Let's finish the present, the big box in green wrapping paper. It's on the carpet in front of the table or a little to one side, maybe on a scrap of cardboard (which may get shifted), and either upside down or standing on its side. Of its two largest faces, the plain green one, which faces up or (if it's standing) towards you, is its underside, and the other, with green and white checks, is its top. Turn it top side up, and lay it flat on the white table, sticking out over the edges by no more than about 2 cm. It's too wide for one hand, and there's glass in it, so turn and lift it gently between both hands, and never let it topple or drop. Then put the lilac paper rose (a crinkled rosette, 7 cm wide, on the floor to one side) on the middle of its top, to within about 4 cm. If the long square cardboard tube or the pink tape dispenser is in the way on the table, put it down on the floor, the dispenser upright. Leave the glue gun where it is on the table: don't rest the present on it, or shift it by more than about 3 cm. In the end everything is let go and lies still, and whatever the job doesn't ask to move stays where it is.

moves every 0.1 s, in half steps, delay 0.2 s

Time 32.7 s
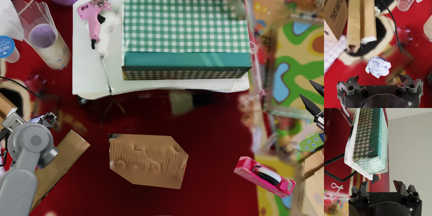C576 R594679312444525579494404526060e643603181 L413749295470592524563500577094e423663186

L490500500
L492500500
L496500499
hold
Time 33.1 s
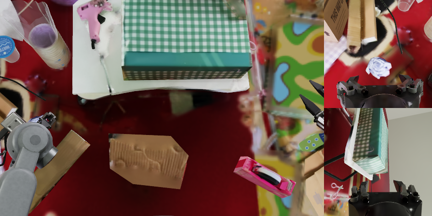C576 R594679312444525579494404526060e643603181 L412749296470592524563501577094e423663187

hold
L485534511
L475570524
L470576516
L478566510
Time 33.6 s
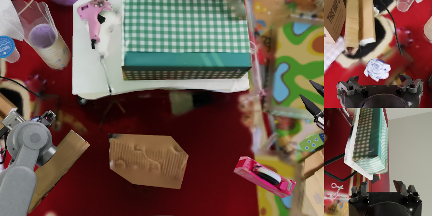C576 R594679312444525579494404526060e643603181 L411753298470592526564500577094e423663189

L484548507
L489536504
L496518501500500502460
L500506500500500500460
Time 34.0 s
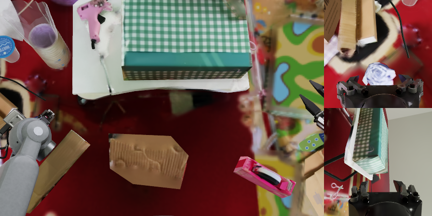C576 R594679312444525579494404526060e643603181 L406765301470592525564500577094e423662196

L504502501500500500460
L502502498500500500460
L502502498500500500460
L502502498500500500460
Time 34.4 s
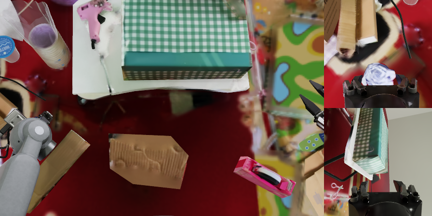C576 R594679312444525579494404526060e643603181 L405766301469592525564501577077e424661197

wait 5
L502484498
L502464498
L498430508
L493404513
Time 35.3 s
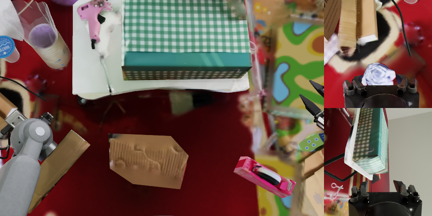C576 R594679312444525579494404526060e643603181 L406765300469592524564502577077e424662196

L503380515504504499490
L512366513504508499490
L521358516504518501490e448480486
L531356516504528501490e434472493
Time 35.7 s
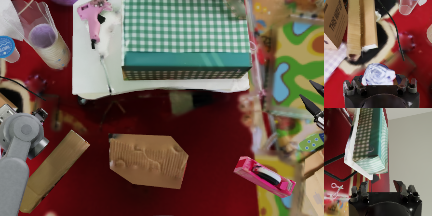C576 R594679312444525579494404526060e643603181 L407746299470593523565502576077e420661191

L540358516505532503490
L554364515506532501490
L563370513504530499490e457472520
L560368514504530501490e429448541
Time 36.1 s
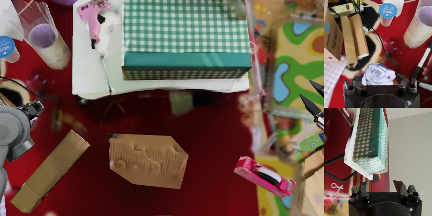C576 R594679312444525579494404526060e643603181 L415720300475593528578502562077e410656190

L569374524504532503490
L582386529504532501490
L582400537503532505490
L596418542504532503490e473404605
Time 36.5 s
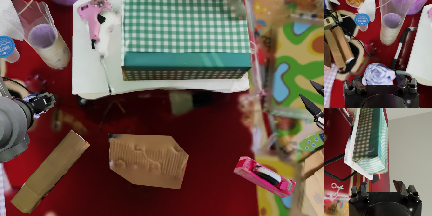C576 R594679312444525579494404526060e643603181 L431696303484593533590500544077e397644200

L604436551504530503490
L605448558502530502490
L614466563500530500490e553470590
L606474570502528500490e558468587
